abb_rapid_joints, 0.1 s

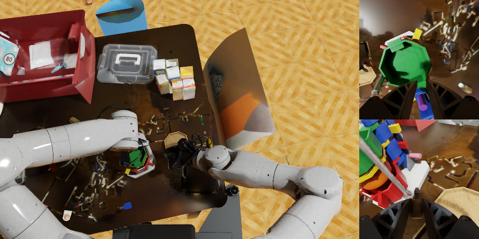R joints -22 -41 -20 -106 85 7 -4, 380 22 85, 32 74 -59, 76 -57 -30, 17. L joints -38 -55 45 -118 -1 -15 -65, 363 170 211, 12 18 -98, -8 98 17, 23. Camera 69 -40 1194, 38 2 -92, 1 -100 -1
T_ROB_R: MoveAbsJ [-22.1,-41.0,-19.9,-106.5,85.3,6.7,-4.2], vmax, fine, tool0;
T_ROB_R: g_MoveTo 17.2;
T_ROB_L: MoveAbsJ [-37.9,-54.6,45.2,-117.8,-1.5,-14.8,-65.3], vmax, fine, tool0;
T_ROB_L: g_MoveTo 23.2;

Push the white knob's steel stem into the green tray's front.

T_ROB_R: MoveAbsJ [-30.3,-40.2,-18.1,-119.0,93.7,-5.2,-15.8], vmax, fine, tool0;
T_ROB_R: g_MoveTo 0.0;
T_ROB_L: g_MoveTo 23.1;
